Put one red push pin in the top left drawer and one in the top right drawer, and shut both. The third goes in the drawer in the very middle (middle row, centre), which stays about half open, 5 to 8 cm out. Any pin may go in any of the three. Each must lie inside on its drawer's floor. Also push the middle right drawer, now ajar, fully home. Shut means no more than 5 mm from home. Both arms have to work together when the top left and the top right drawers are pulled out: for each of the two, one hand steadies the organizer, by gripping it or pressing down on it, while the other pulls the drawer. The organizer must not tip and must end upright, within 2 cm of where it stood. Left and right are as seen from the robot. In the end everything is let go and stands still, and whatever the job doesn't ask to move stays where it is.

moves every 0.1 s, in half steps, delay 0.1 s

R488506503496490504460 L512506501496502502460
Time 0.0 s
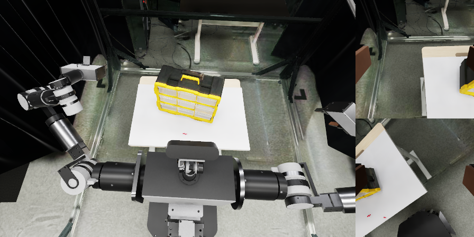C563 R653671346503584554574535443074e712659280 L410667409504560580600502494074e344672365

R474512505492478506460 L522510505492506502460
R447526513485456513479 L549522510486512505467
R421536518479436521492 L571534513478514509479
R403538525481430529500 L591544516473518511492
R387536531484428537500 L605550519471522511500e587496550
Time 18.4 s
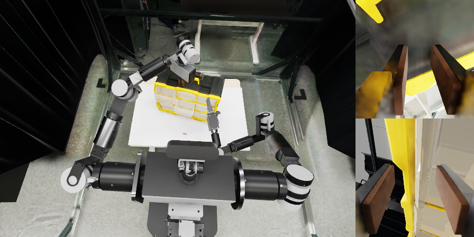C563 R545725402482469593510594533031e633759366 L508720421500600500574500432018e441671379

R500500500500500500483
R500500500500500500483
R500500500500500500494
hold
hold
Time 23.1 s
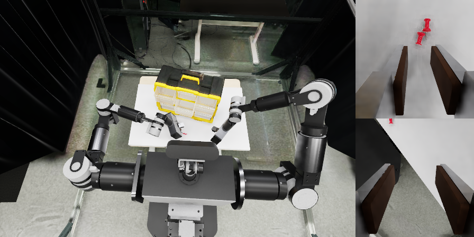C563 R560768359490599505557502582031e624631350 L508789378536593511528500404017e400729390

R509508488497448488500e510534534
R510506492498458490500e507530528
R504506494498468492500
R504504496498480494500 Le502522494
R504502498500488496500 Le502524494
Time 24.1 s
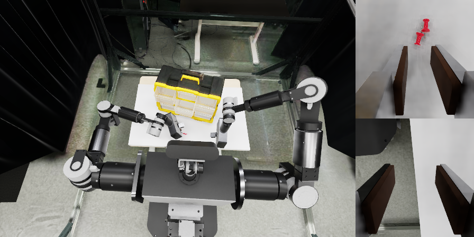C563 R562770355500600500513500599031e623638357 L508789378536593511528500404017e400732389

hold
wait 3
L506510502500502500500
L510520504500506500500
L512528503
L514534505500504500500
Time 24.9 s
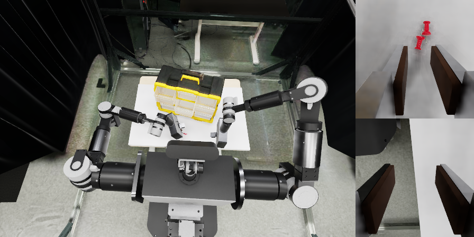C563 R562770355500600500513499599031e624638357 L510792379536593510526500403017e401734389

L510526504
L506516500e508524492
L504506500e506520494
hold
hold
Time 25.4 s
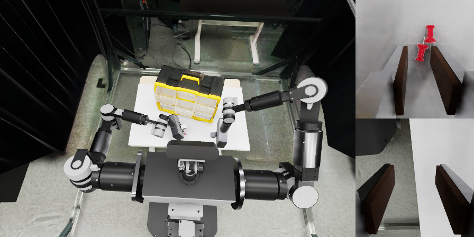C563 R562770355500600500513499599031e624638357 L512796380536593509524500403017e403738387

hold
L500500500500500500495
L500500500500500500495
L500500500500500500494
L500500500500500500494
L500500500500500500495
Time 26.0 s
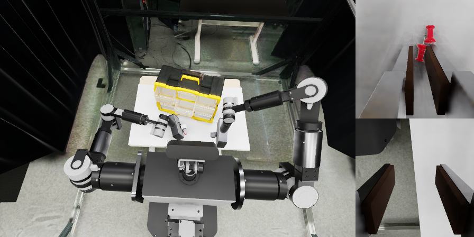C563 R562770355500600500513499599031e624638357 L512796380536593509524500403008e403739387

L500500500500500500495
hold
hold
hold
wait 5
L500500500500500500520
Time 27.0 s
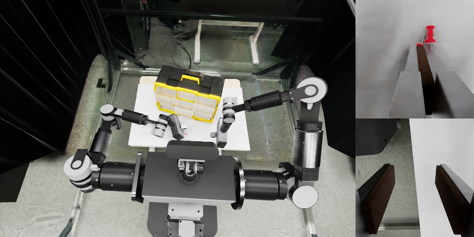C563 R562770355500600500513499599031e624638357 L512796380536593509524500403000e403739387

L500500500500500500520
L500500500500500500507
hold
hold
hold
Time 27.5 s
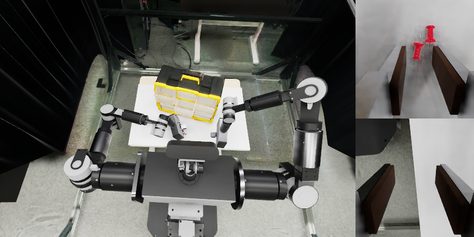C563 R562770355500600500513499599031e624638357 L512796380536593509524500403020e402738387

L496492498
L492482498
L488470499
L486462497
L490472498
L494484500e500506498
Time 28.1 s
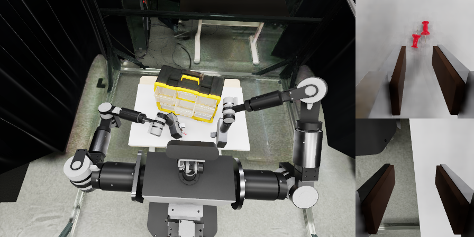C563 R562770355500600500513499599031e624638357 L509790379536593509524500403020e401735388

L498492500e502512496
hold
hold
hold
L504512504500496500500
L508522506500492500500
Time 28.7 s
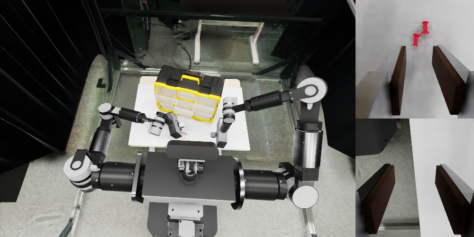C563 R562770355500600500513499599031e624638357 L509789379536593510525500403020e401737388

L512530503498494500500
L514534505498494500500
L510526504
L506516500
L502508500e504518494
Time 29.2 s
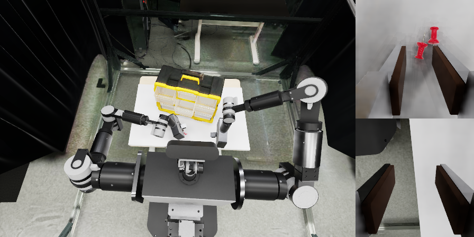C563 R562770355500600500513499599031e624638357 L512796380536593511530499405020e403741386

Le504514494
hold
hold
hold
L500500500500500500495
L500500500500500500495
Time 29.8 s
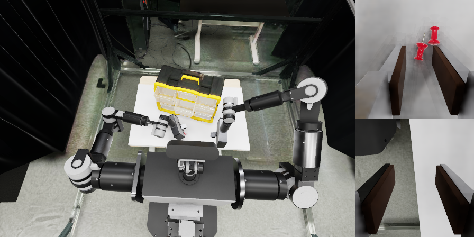C563 R562770355500600500513499599031e624638357 L512797380536593511530499405019e404743386

L500500500500500500492
L500500500500500500493
L500500500500500500495
L500500500500500500495
L500500500500500500495
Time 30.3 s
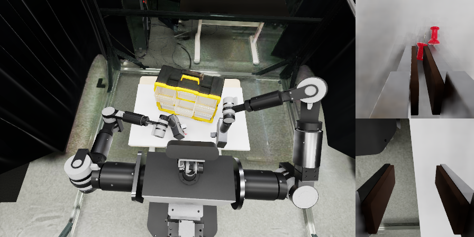C563 R562770355500600500513499599031e624638357 L512797380536593511530499405005e404743386

hold
hold
hold
L500500500500500500506
hold
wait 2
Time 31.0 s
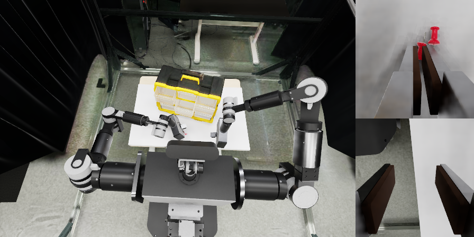C563 R562770355500600500513499599031e624638357 L512797380536593511530499405003e404743386

hold
L500500500500500500518
L500500500500500500518
L500500500500500500505
hold
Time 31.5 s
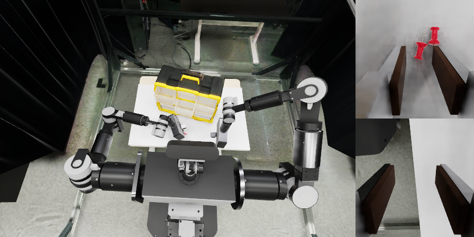C563 R562770355500600500513499599031e624638357 L512796380536593511530499405020e403743386

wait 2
L496490500
L492480498
L490470496
L488462497
L490472498502502500500
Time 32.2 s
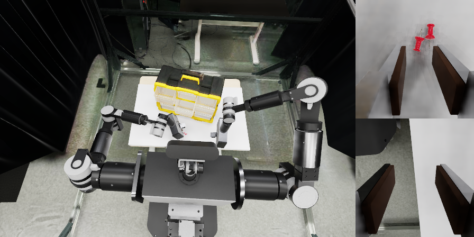C563 R562770355500600500513499599031e624638357 L510791379536593510530499405020e403741386

L494484500
L498492500e504510496
Le504514496
hold
hold
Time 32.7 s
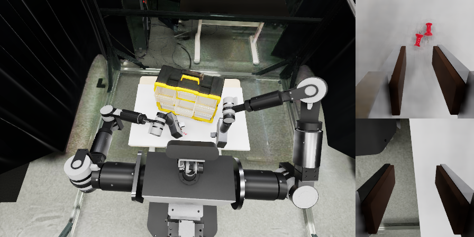C563 R562770355500600500513499599031e624638357 L509788379536593511529500404020e402740387

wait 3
L500502500
L502504500
L502504500
L502504500
L502504500
L500504500e504518494
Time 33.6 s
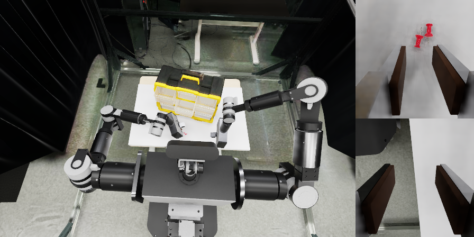C563 R562770355500600500513499599031e624638357 L509789379536593511529500404020e403741386

L500504502e506520492
L504506500
L502506500
L502504500
hold
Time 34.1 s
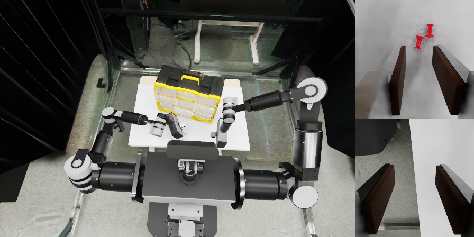C563 R562770355500600500513499599031e624638357 L510790380536593511529500404020e403744385

L500504500
L500504500e504518492
L502504500e506518492
L504506500
L502506500
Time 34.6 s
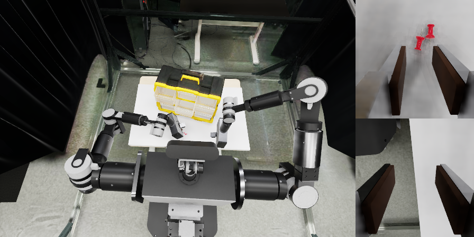C563 R562770355500600500513499599031e624638357 L510791380536593511529500404020e404746384

L502504500
L502504500
hold
L500504500e504516494
L500504502e504518492
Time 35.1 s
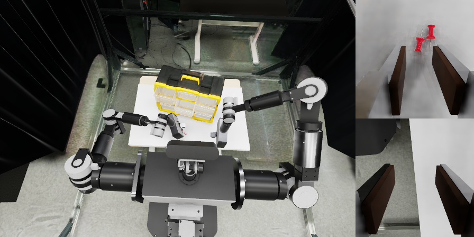C563 R562770355500600500513499599031e624638357 L510792380536593511529500404020e404747384

L502504500
L502504500
L502504500
L502506500
L502506500
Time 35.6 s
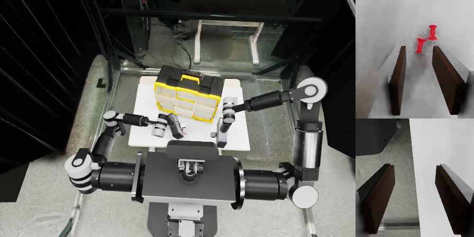C563 R562770355500600500513499599031e624638357 L511793380536593511529500404020e405749383

hold
L502502500e506514492
L502504500e506518492
L502506500
L502504500
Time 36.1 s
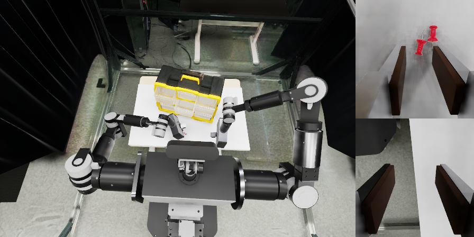C563 R562770355500600500513499599031e624638357 L511794380536593511529500404020e405751382

L502504500
L502504500
L502504500
hold
L500504500e504514492
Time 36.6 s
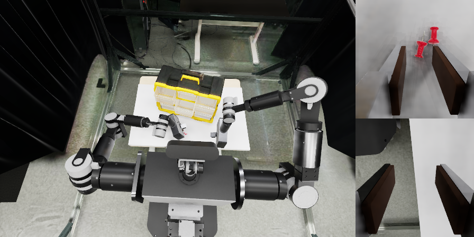C563 R562770355500600500513499599031e624638357 L512795380536593511529500404020e406752381

L502506500e504516492
L502506500
L502504500
hold
L500502500
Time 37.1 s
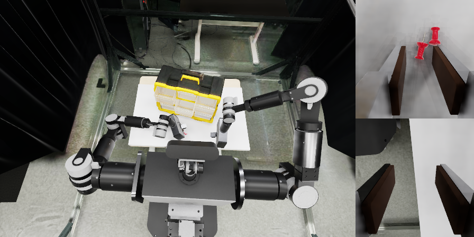C563 R562770355500600500513499599031e624638357 L512796380536593511529500404020e406754380

L500502502
L500502500
L502504500e506514492
L502504500e506516492
hold
L500502500
L502504502
L502504502
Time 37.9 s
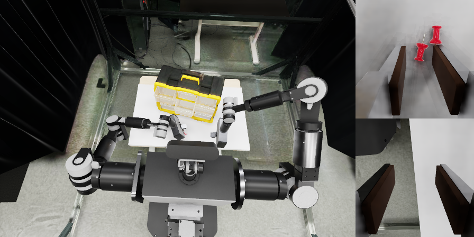C563 R562770355500600500513499599031e624638357 L512797380536593511529500404020e407756379

L500500500
hold
L500500500
L498498500
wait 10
L500502500500500500495
L500502500500500500495
L500500500500500500492
L500500500500500500493
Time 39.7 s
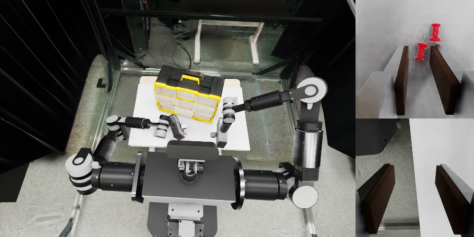C563 R562770355500600500513499599031e624638357 L512797380536593511529500404014e407756379

L500500500500500500495
L500500500500500500495
L500500500500500500495
L500500500500500500495
hold
